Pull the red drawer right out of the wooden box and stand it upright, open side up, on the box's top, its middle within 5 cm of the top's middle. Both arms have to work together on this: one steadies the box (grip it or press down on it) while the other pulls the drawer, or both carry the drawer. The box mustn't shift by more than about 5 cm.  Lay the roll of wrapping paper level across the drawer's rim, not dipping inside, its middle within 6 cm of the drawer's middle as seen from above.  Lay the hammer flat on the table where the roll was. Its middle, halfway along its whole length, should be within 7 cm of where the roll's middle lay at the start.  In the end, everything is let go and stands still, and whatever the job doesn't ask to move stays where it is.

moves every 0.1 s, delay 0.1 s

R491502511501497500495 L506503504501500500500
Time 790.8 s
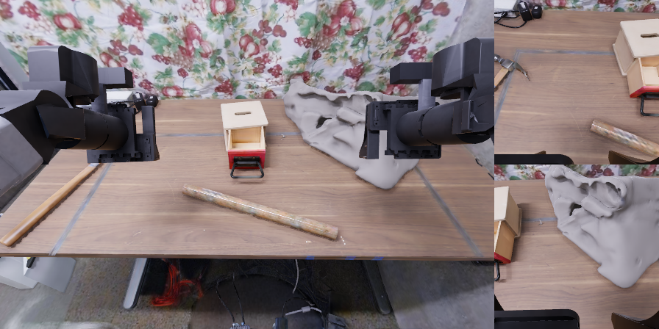C546 R567581334501568573600500500074 L440584335499568573600499502074

R483504521503494501495 L511505507503500500500
R474507532504491501489 L516508510504500500495
R471512539503489502492 L518514511504499500495
R470515541502488502500 L517519510503498500500
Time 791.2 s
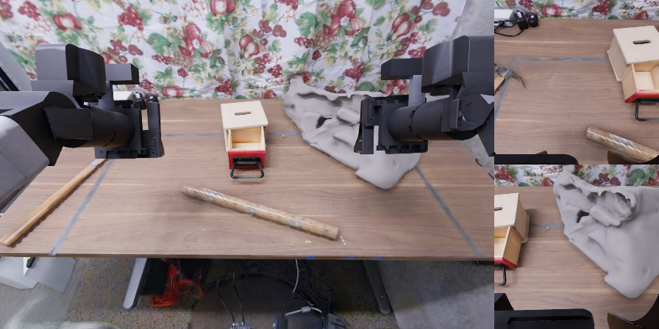C546 R562581341496565576600500506054 L445583338501564577600499499066

R469514541503487502495 L516520510502497500500
R466511541504486502489 L516519511503497500500
R464510541505486502500 L516520512503497500500
R472509532504489502500 L511522509501497500500
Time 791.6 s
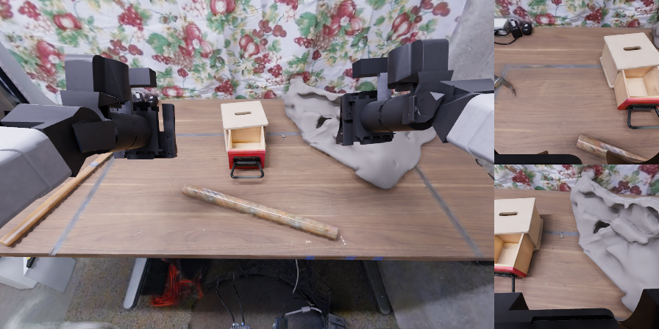C546 R554583352487562578599500516051 L451584342502559581600499498068

R472511531503488502488 L511523510500497500494
R471512533503488502490 L512525511500497500494
R466514538503486502500 L516528512500497500500
R471515529502488502505 L512528508498497500500
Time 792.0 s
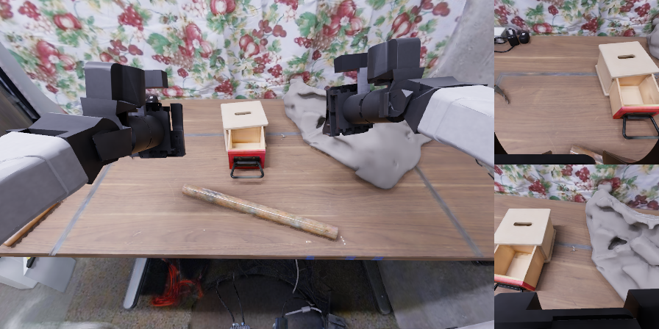C546 R547584362479557579597501525041 L456585345502554584600499498063

R471516528501488502489 L512527509499497500500
R470515530502487502491 L513526510500497501500
R465515537503486502500 L516528510500497501500
R470517528502487501500 L513528507
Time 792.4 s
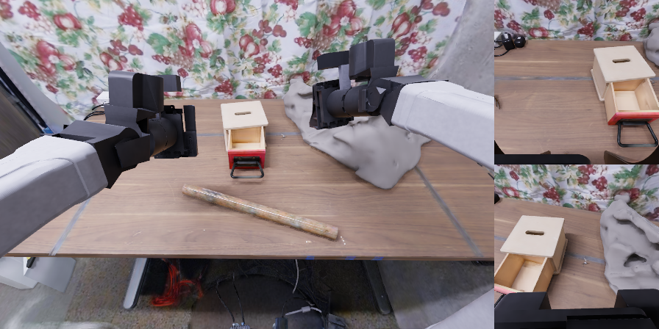C546 R540585372471554579594501534031 L461588348502551586600499498063

R470520527501487501488 L511528508499497501493
R469519528501487501491 L512527509500497501493
R465519535502486501500 L515529510501498501500
R470520526501488501500 L512528507
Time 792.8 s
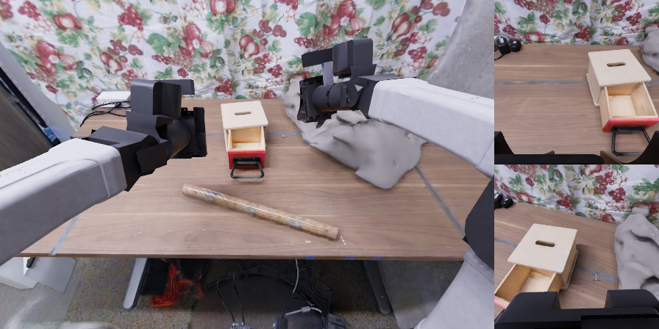C546 R532586381463550578590500543021 L466590351502547588600499498056

R470523525500487501489 L512528507499498501500
R469524526500487501492 L513527508500497501500
R465523533501485501500 L517529509501498501500
R471525523500488500505 L512529505
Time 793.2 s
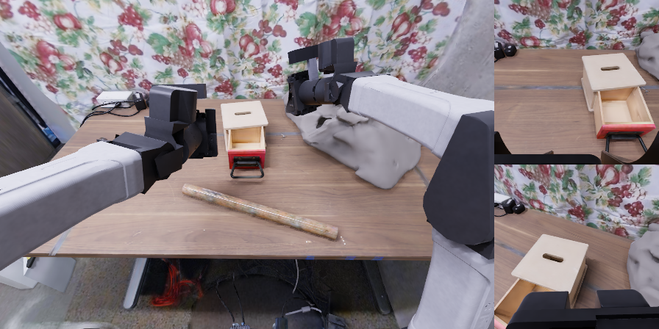C546 R525587391455545577586499551011 L471592355503543590600499498056

R470529521499488500490 L512529507500497501493
R470532522498488500493 L515529510501497501493
R471531524499488500500 L517529509
R472539521497490500500 L520532510501498501500
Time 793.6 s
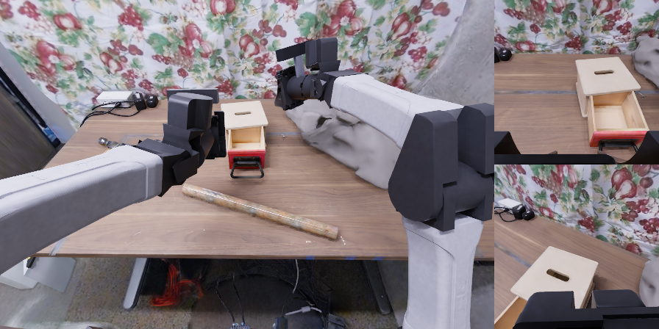C546 R517588401448540575581497558000 L477595358503540592600499498049

R474546517494491499500 L520530511503498501500
R479543511494493499500 L514525509502497501500
R482546507492494498500 L512525507501497501495
R484549503491496498500 L510523506501497501495
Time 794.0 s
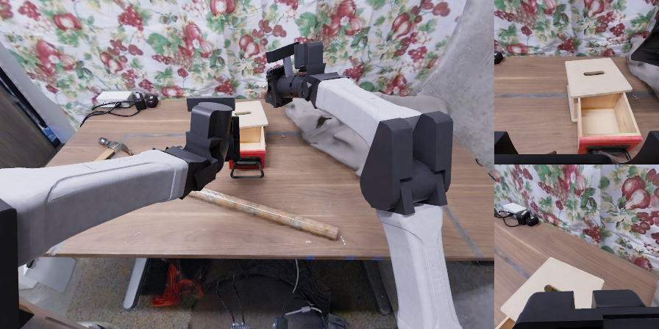C546 R512591407444538574579496561000 L482599362502536593600499498045

R487545503491496498500 L508522505
R488548500490497498500 L505520502
R489549499490497498500 L501517500
R491546497490497498500 L500516499
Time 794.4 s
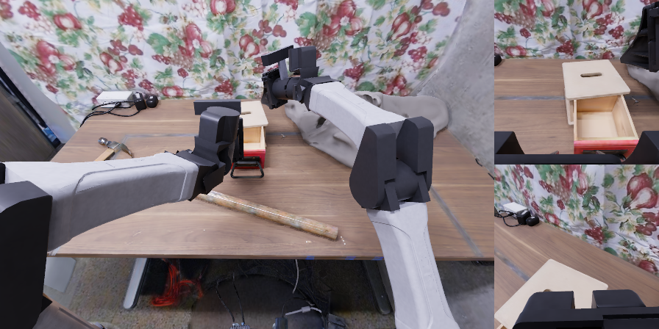C546 R510594411443537574578495562000 L484600363502533594600499498043

R493544495490497498500 L500517498497499501500
R494543494490497498500 L500518498497499501500
R495541494490498498500 L500518497497499502500
R495542494491498498500 L500515497497499501500
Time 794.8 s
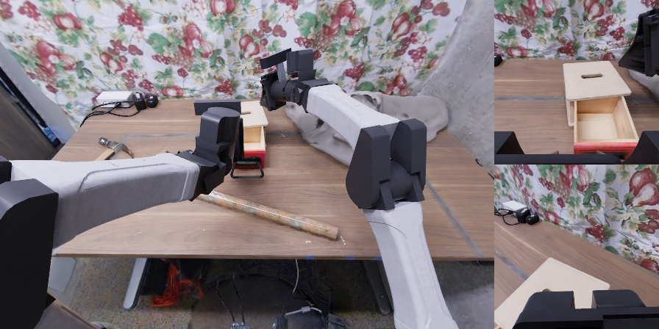C546 R509596411443537574578495562000 L485601364501533594600499499043

R495544494491498498500 L499511496
R495545493491498498500 L498506497
R495546494491498498500 L499503498
R495547494491498498500
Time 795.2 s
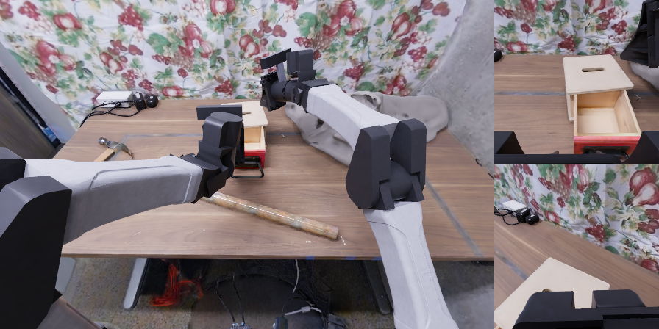C546 R509596411443537573578496562000 L485604363500535594600500500043

R495547494491498498500
R494548494491498498500
R494550494491498498500
R495550494491498498500
R495550494491498498500
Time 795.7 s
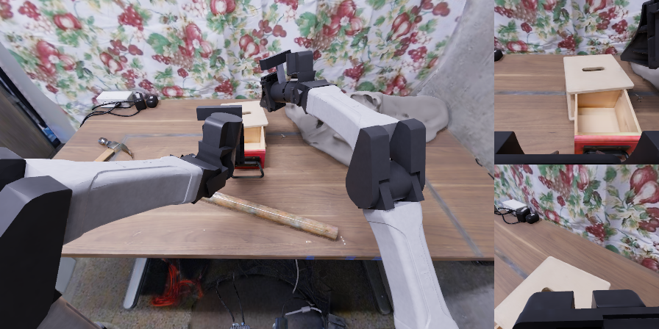C546 R509597411443538573578496563000 L485604363500535594600500500043

R495549494491498498500
R495547495492498498500
R495546495492498498500
R495547494491498498500
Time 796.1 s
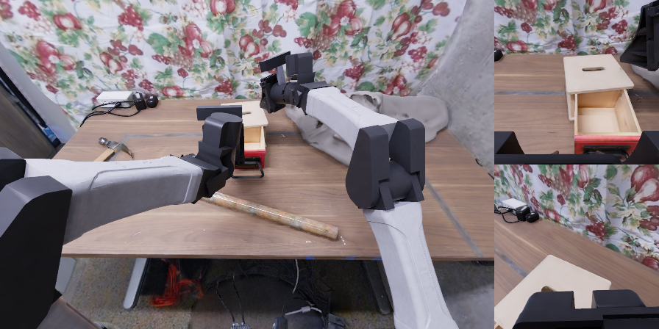C546 R509598411443538573578496563000 L485604363500535594600500500043

R495547494491498498500
R495547494491498498500
R496543494492498498500
R497531494493498499500
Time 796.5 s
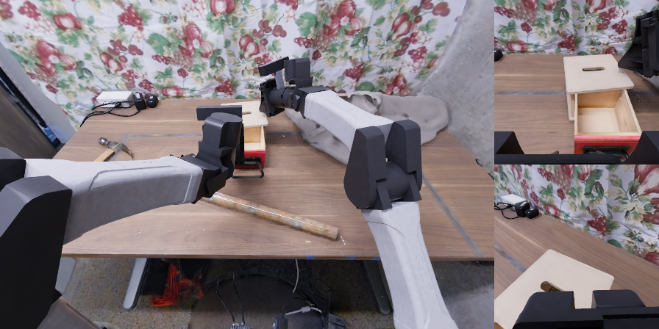C546 R508605411443541571578497563000 L485604363500535594600500500043

R498517495496498499500
R498517495495499499500
R499517495495499499500
R499516495495499499500 L499503510
R499516495495499499500 L499505521
R499516495495499499500 L499507535
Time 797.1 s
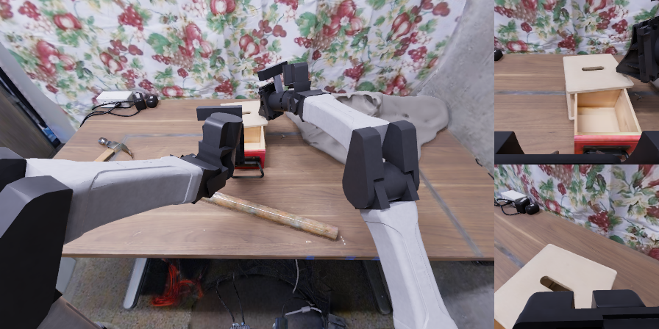C546 R508605411443540572577497563000 L485606363500536593600501500043

R499516495495499499500 L500504546
R499516495495499499500 L498497541503501499500
R499516495495499499500 L499495541503502500500
R499516495495499499500 L501496539504503500500
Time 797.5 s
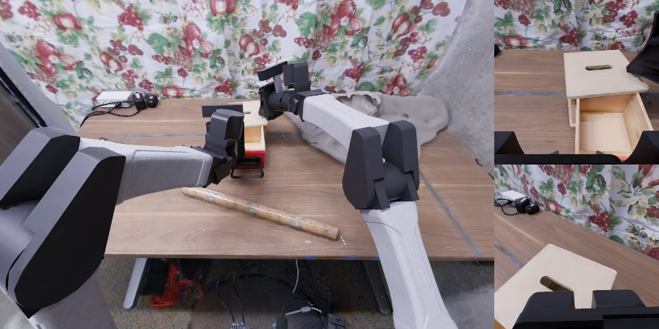C546 R508605411443540572577497563000 L484610374497538592600501503043

R499516495495499499500 L502496537504503500500
R499516495495499499500 L500501530503503500500
R499516495495499499500 L500502526503503500500
R499516495495499499500 L501498524504503499500
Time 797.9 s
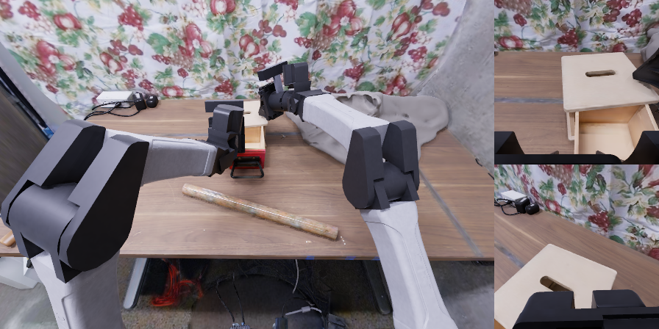C546 R508605411443540572577497563000 L484614382498539592600501502043

R499516495495499499500 L501497522504502499500
R499516495495499499500 L501495520505502499500
R499516495495499499500 L501496519505502499500
R499516495495499499500 L500497517505502499500
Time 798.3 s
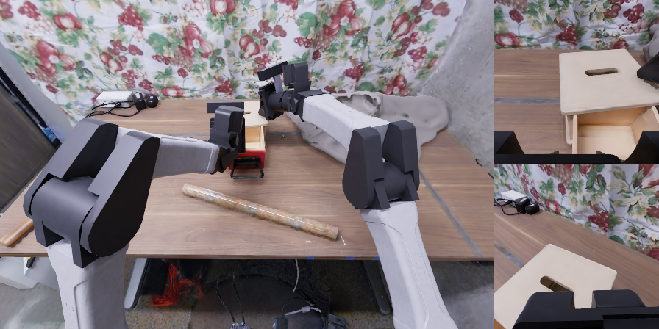C546 R508605411443540572577497563000 L485616384498539592600501502043

R499516495495499499500 L499498517505502500500
R499516495495499499500 L499499517504502500500
R499516495495499499500 L499501516503502500500
R499516495495499499500 L499500514503502500500
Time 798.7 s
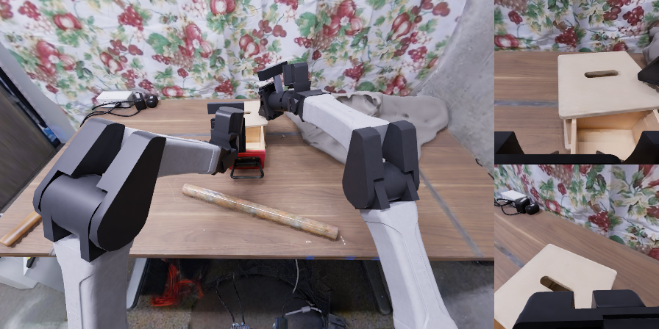C546 R508605411443540572577497563000 L485617387498537593600500502043

R499516495495499499500 L498499512502502500500
R499516495495499499500 L498499510
R499516495495499499500 L498499510
R499516495495499499500 L498499510
R499516495495499499500 L498499510
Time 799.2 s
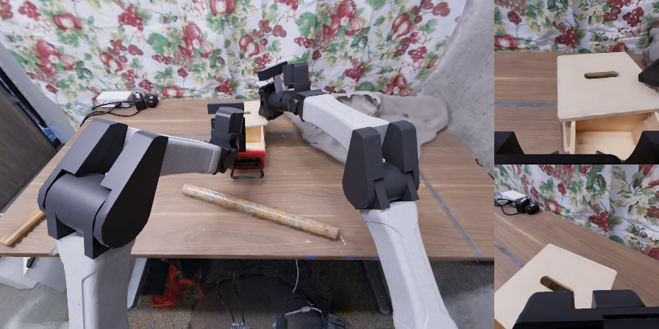C546 R508605411443540572577497563000 L485617388499537593600500501043

R499516495495499499500 L498498508
R499516495495499499500 L499497505
R499516495495499499500 L500497503
R499516495495499499500 L499498502
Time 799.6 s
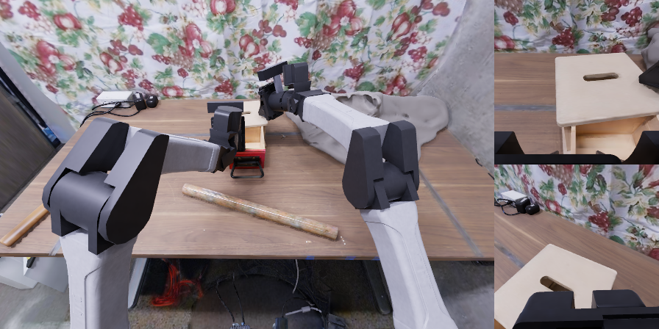C546 R508605411443540571577497563000 L485617389501537593600500499043

R499516495495499499500 L499498502
R500516495495499499500 L499498501
R500516495495499499500
R500516495495499499500
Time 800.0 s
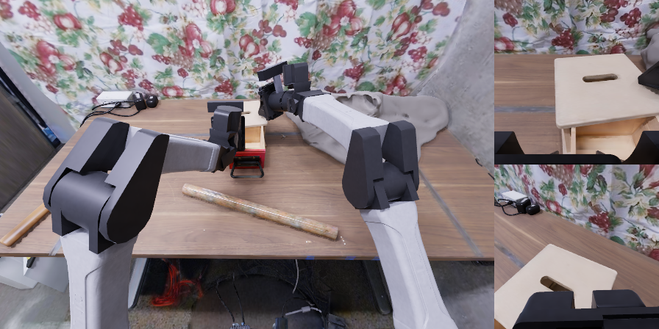C546 R508605411442540571577497564000 L485617389501536593600500499043

R500516495495499499500
R500516495495500499500 L500499500501499500460
R500516495495500499500 L500499500501499500460
R500516495495500499500 L499499500500499500471
R500516495495500499500 L501500500500500500493
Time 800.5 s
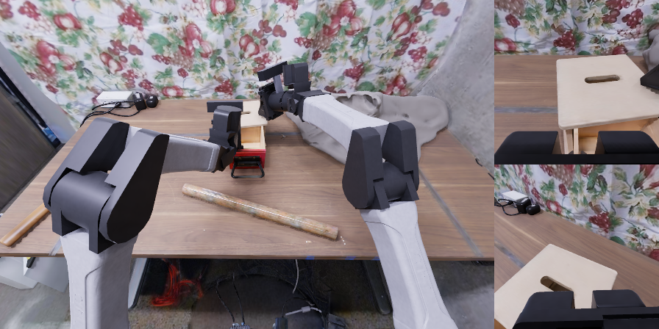C546 R508605411442540571577497564000 L484617390499536593600501501003

R500516494495500499500 L504500499
R500516494495500499500 L504500499
R500516494495500499500 L503500499
R501516494494500499500 L502497499499501499497
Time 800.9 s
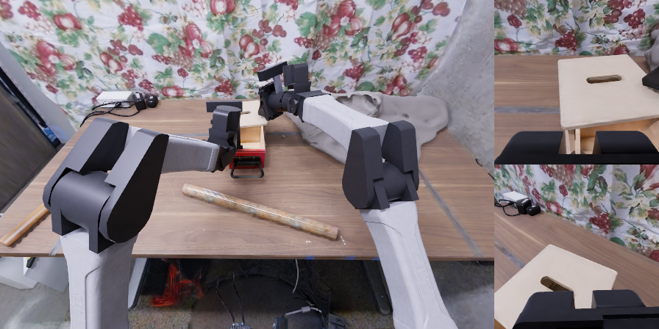C546 R508605411442539571577497564000 L483617390499535593600501501003

R501516494494500499500 L501495499497501500497
R501516494494500499500 L501493499495501500497
R501516494494500499500 L502492499492501499497
R501516494494500499500 L503492498491501499497
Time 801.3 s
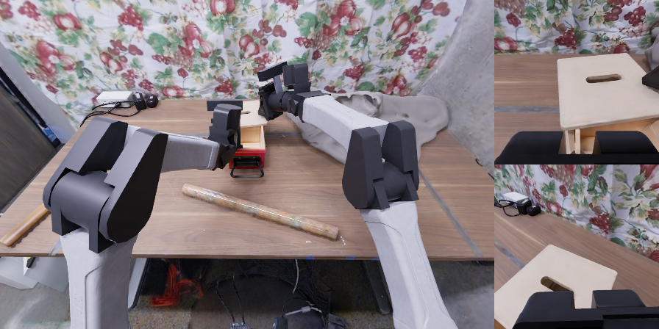C546 R508605411442539571577496564000 L483617390499539592600502501003

R501516494494500499500 L503492497491501498497
R501516494494500499500 L503493497494501498497
R501516494494500499500 L503494497497501498497
R501515494494500499500 L503494498
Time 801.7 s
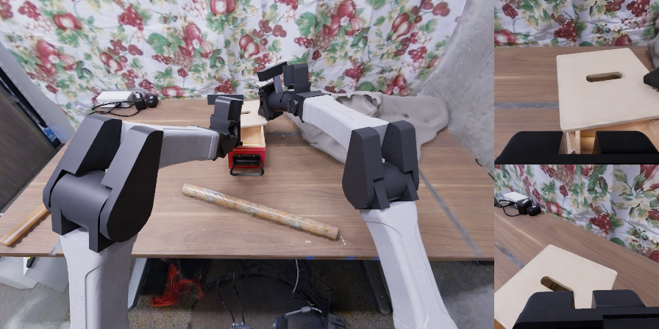C546 R508605411442539571577496564000 L483616390498545589600503501003

R501515494494500499500 L503494498
R501516494494500499500 L503494498
R501515494494500499500 L503494498
R501516494494500499500 L503494498
R501516494494500499500 L503494499
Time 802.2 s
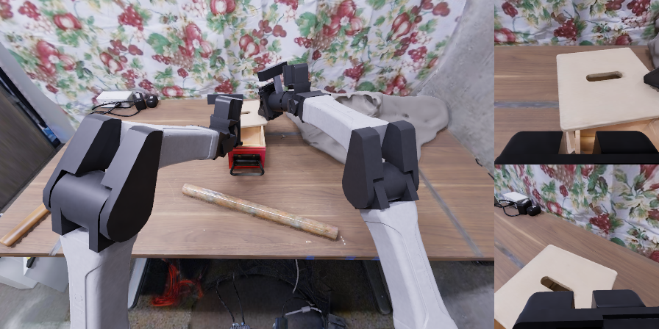C546 R508605411442539571577496564000 L484616389499546589600502501003

R501515494494500499500 L502494499
R501516494494500499500 L501494500
R501516494494500499500 L500494500
R501516494494500499500 L500494500
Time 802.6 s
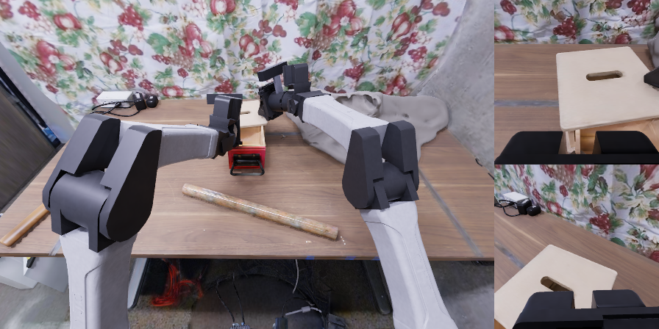C546 R508605411442539571577496564000 L484616389499546589600501500003

R501515494494500499500 L500494500
R501515494494500499500 L500494500
R501516494494500499500 L500495500
R501516494494500499500 L500495500
R501516494494500499500 L500495500
R501516494494500499500 L500495500
R501515494494500499500 L500495500
R501516494494500499500 L500495501
R501516494494500499500 L499495501
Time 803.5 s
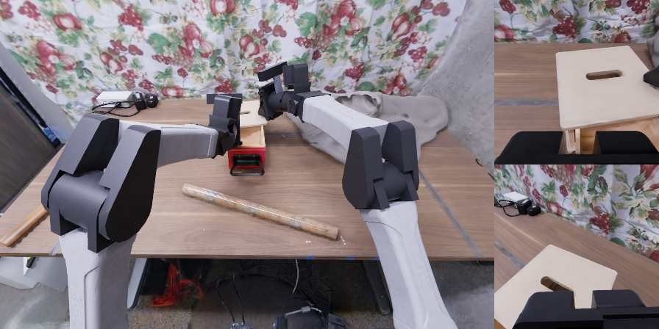C546 R508605411442539571577496564000 L484616389500547588600501500003

R501516494494500499500 L499495502
R501516494494500499500 L500496502
R501516494494500499500 L500496502
R501515494494500499500 L499496502
R501516494494500499500 L500494499
R501515494494500499500 L500492496
R501516494494500499500 L501492489
R501516494494500498500 L501493484
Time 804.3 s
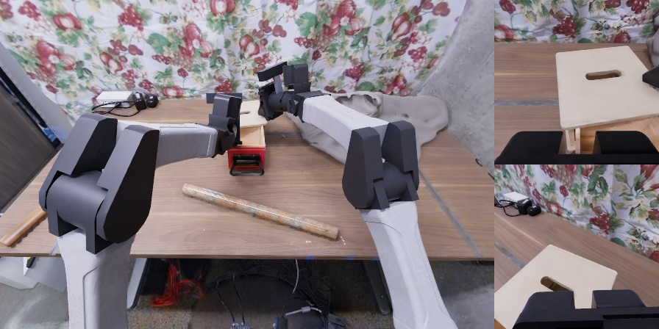C546 R508605411442539571576497564000 L483616388500548588600501500003

R501516494494500498500 L503492479
R502515494494501498500 L504492478
R502515494494501498500 L504487479504498499497
R502515494494501498500 L503482481505498498497
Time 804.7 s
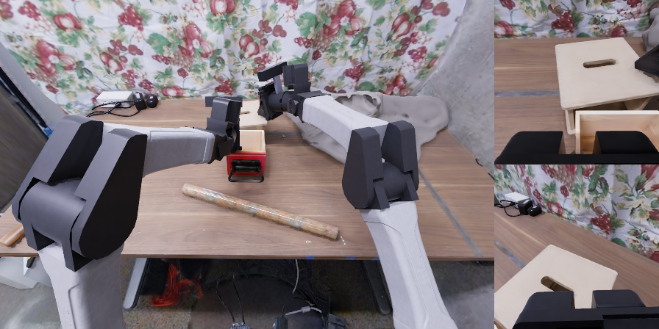C546 R507605411441539571576497565000 L484614380501549587600502497003

R502506494496501500500 L500471484505497498497
R502497494497501502500 L496463484504496498497
R505484494500501504500 L492453486503496499497
R508471493502501506500 L490448487502496499497
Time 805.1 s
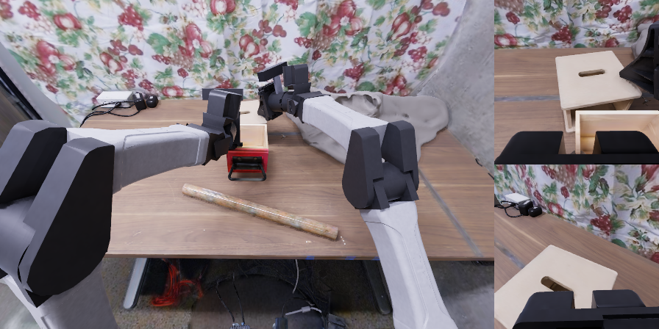C546 R507605411441537571576496565000 L484601375503544590600501497003

R520462489502501506500 L490448492501496500497
R530453486501501505500 L491448496501497500497
R530451484501501504500 L492467499500497500497
R531449488502502504500 L493487499499497501497
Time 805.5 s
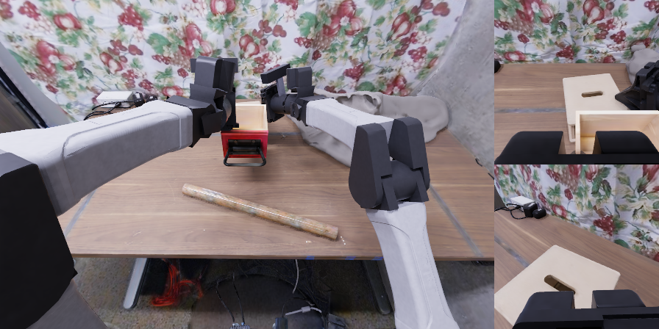C546 R509605408438537569574500567000 L483582373503541591600499497003

R529448491504503503500 L495505499497497501497
R526447493506504502500 L496512500496497502497
R524445494507504502500 L497510502498497501497
R524444496507504502500 L498507504
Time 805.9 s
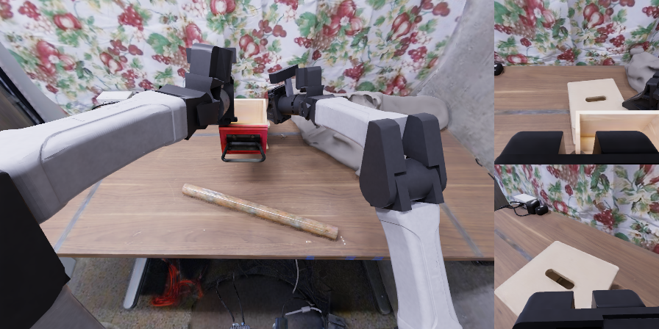C546 R513605405437538568574502567000 L482582371502543590600500497003

R523443497508504502500 L498505505
R524442497508504502500 L499505505
R523442498509504502500 L500505504
R520442500509504502500 L501505504
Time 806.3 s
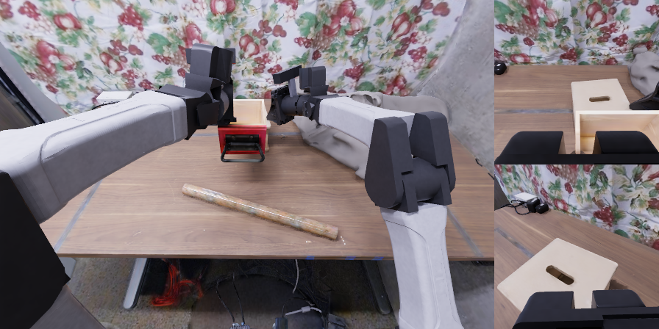C546 R515605404437539567574504567000 L481582371500543591600501499003

R518442501510504501500 L502505504
R516442502510504501500 L502504504
R516442502510504501500 L502502503
R516442502510504501500 L502498502
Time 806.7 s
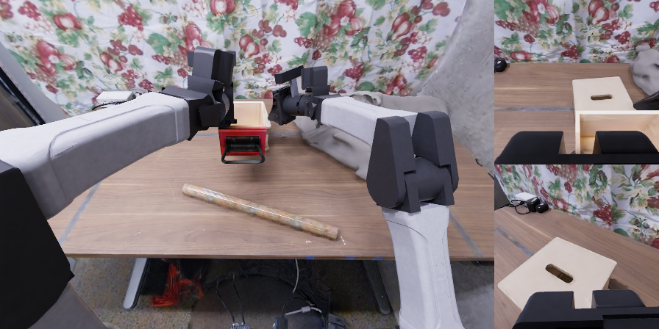C546 R516605403437540567574505567000 L482585372500544590600501500003

R515442503511504501500 L501496502
R509444504512503502500 L501496502
R502451503511502501500 L501497501
R497464502509501501500 L500498500
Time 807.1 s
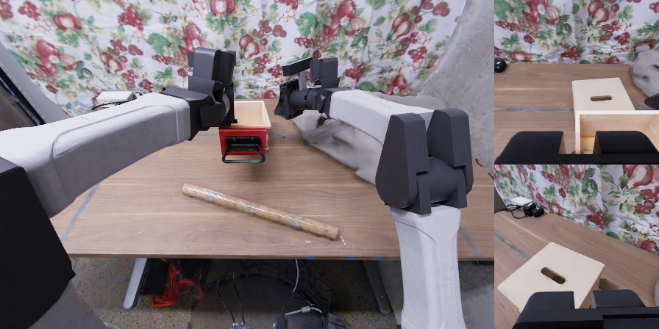C546 R521595403439537570576502565000 L482584372500543590600500500003

R497480503506501501500
R498494505504500500500
R498500505
R498501504
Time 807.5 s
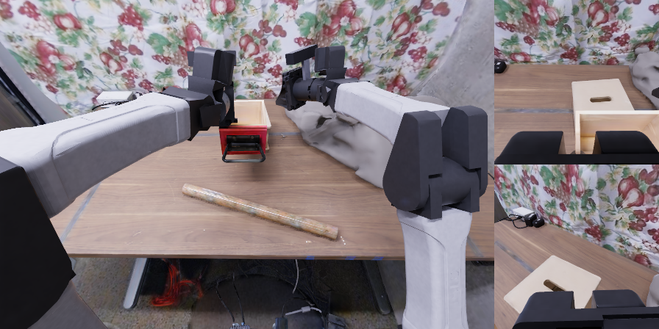C546 R521590403439534572576500565000 L482584373500543590600500500003

R498502504
R498502503
R498503502
R498504501
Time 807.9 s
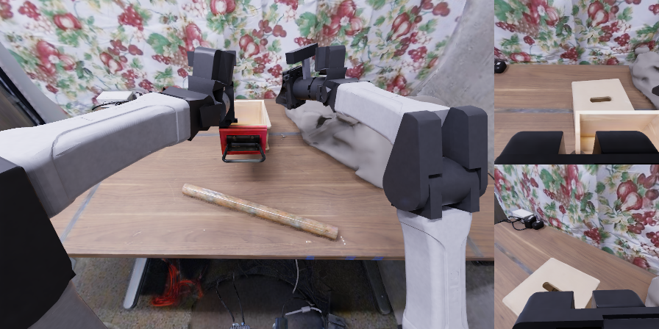C546 R521589404439532572576499565000 L482584373500543590600500500003

R498505501
R498505501
R499505501
R499505501
R499505501
R500505501
R500505501
R500504501
R500502501
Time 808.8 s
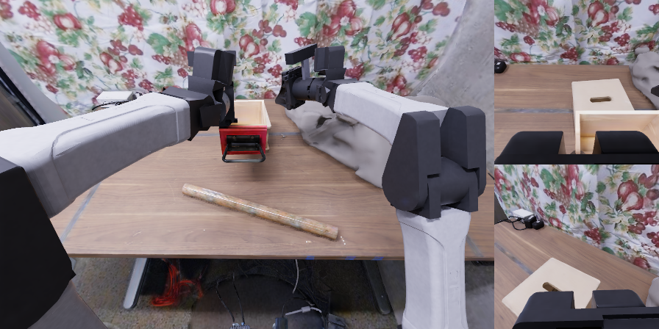C546 R521590404439532572576499565000 L482584373500543590600500500003

hold
hold
hold
hold
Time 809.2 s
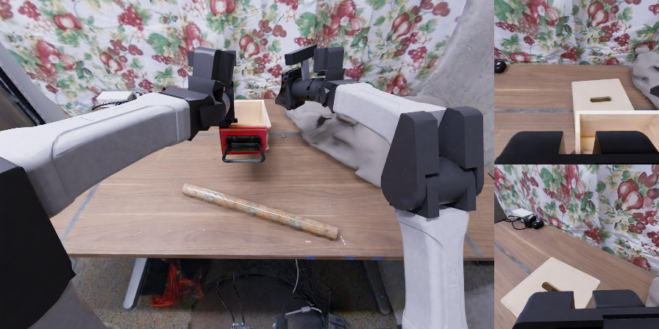C546 R521590404439532572576499565000 L482584373500543590600500500003

hold
R505502488499498500514 L500500511
R510504476498496499508 L500500522
R516507463498494498520 L500499534
R517499453498491498508 L500503543499499501497
R518480457503491499511 L500509538497500502497
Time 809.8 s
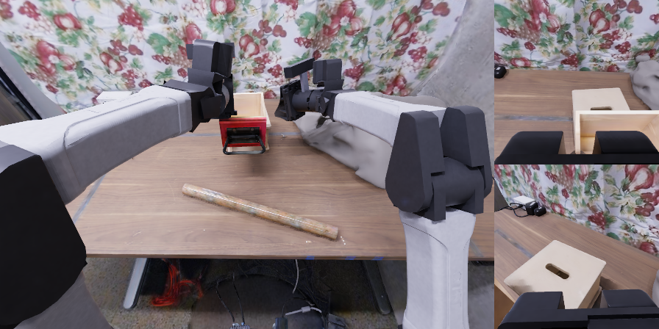C546 R523602396438541567574502567025 L482580381499539592600498502003

R519469458506490500511 L501514535495501503497
R517471455506489500515 L501517533494501504497
R515480451505489500506 L500516534494501504497
R512489449503488500509 L499517535494501503497
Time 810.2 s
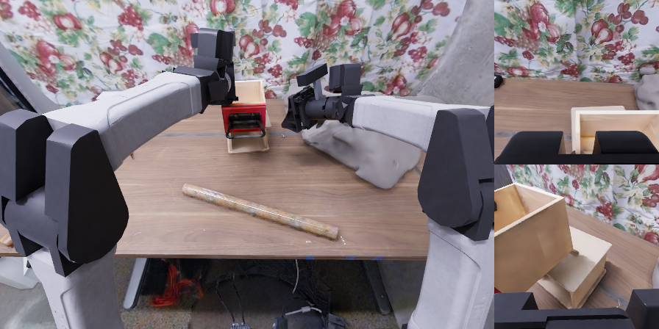C546 R529598385435541563569500572033 L482579394498538593600498503003

R509495448502488499514 L498518534493501503497
R507496451502488499505 L498519532493501504497
R503498449501488499500 L499521527493501504497
R499501447500488499505 L499525522492501504497
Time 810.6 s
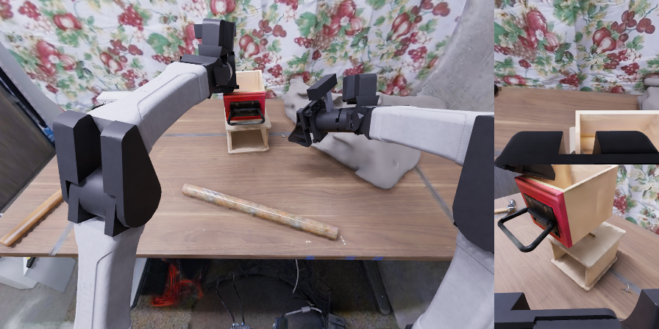C546 R532601373430543557563497578046 L482578406498536593600497504003

R497505445499488500505 L500527518492501504497
R495509444498489500508 L499529512491501504497
R494512444498489499500 L498531506491501504497
R492512445498489499500 L497531503491501504497
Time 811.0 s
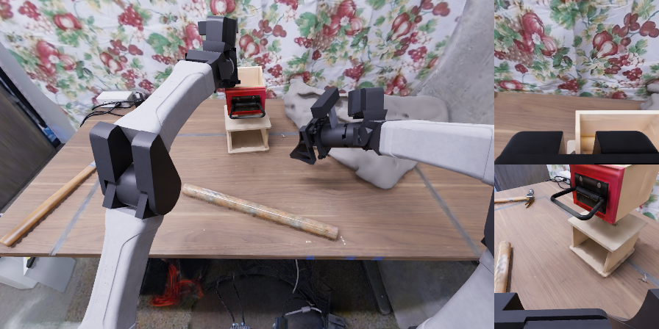C546 R532606359427546551556497583056 L483580412497537593600498504003

R492511446498489499500 L497530502492501503497
R489511444498488500500 L498529504494501503497
R488512443498488500500 L498528504494501503497
R489512444497489500508 L499528505495501503497
